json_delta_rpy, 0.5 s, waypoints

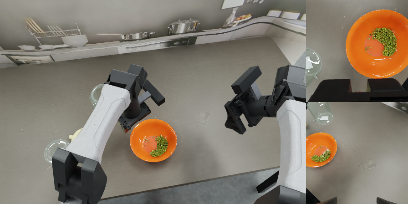R 318 -314 213, 55 38 -74, 58 -82 1, 74. L 381 33 132, 8 -9 -99, -89 -46 -3, 2. Camera -1 2 824, 57 -10 -82, -17 -99 0

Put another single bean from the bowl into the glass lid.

{"right": {"position": {"x": 0.2, "y": 0.2, "z": 0.0}}, "left": {"position": {"x": 2.1, "y": 151.2, "z": 29.0}, "rotation": {"roll": -1.2, "pitch": 0.6, "yaw": 17.2}, "grip": 0.00}}
